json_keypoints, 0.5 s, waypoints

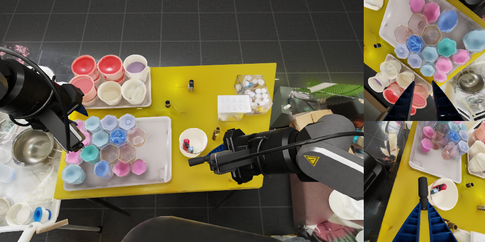R 334 -42 97, 3 63 -78, 85 40 36, 11. L 350 302 164, 20 -17 -97, -74 62 -26, 31. Camera 137 0 716, 42 8 -91, 19 -98 0
{"right": {"points": [330.8, -118.0, 190.3, 321.0, -48.6, 91.6, 347.4, -36.2, 102.7]}, "left": {"points": [326.1, 322.1, 279.6, 331.0, 317.7, 157.1, 368.9, 286.0, 170.4]}}

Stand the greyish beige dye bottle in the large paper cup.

{"right": {"points": [335.5, -67.0, 242.2, 350.7, -23.2, 130.8, 359.8, -3.9, 142.3]}, "left": {"points": [326.0, 322.0, 279.5, 331.0, 317.8, 156.9, 368.9, 285.9, 170.3]}}
